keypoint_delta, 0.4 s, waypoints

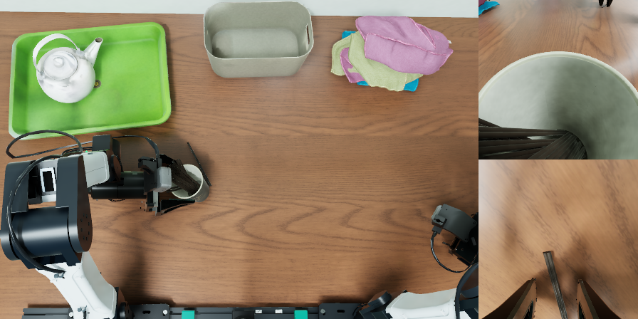R 508 891 110, 0 100 -1, 60 0 80, 25. L -82 840 231, 97 23 7, 7 0 -100, 66. Camera 904, 3 94 33, 100 -3 0

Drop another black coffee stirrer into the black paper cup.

R499508500509499517479500477 L500500500500500504500500495
